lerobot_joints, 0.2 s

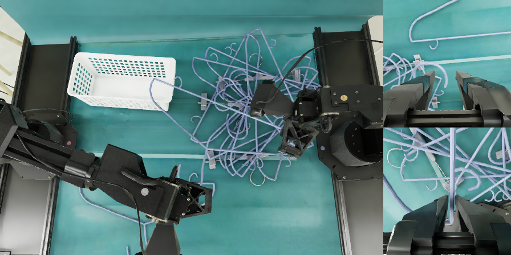R joints -1 -20 34 -1 77 22, 8 -231 181, 1 -3 -100, 92 -40 2, 3. L joints -20 17 -20 0 93 75, -148 50 237, 1 1 -100, 8 100 1, 23. Camera -144 5 799, 26 1 -97, 0 -100 -1
{"right_j1.pos": -0.7, "right_j2.pos": -20.1, "right_j3.pos": 34.5, "right_j4.pos": -0.9, "right_j5.pos": 77.1, "right_j6.pos": 22.4, "right_grip.pos": 5, "left_j1.pos": -19.5, "left_j2.pos": 17.4, "left_j3.pos": -20.0, "left_j4.pos": 0.4, "left_j5.pos": 93.4, "left_j6.pos": 75.0, "left_grip.pos": 42}

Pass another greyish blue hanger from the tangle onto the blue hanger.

{"right_j1.pos": 2.3, "right_j2.pos": -17.6, "right_j3.pos": 31.1, "right_j4.pos": -0.6, "right_j5.pos": 76.8, "right_j6.pos": 23.7, "right_grip.pos": 0, "left_j1.pos": -16.5, "left_j2.pos": 19.7, "left_j3.pos": -23.5, "left_j4.pos": 0.5, "left_j5.pos": 94.6, "left_j6.pos": 79.0, "left_grip.pos": 43}
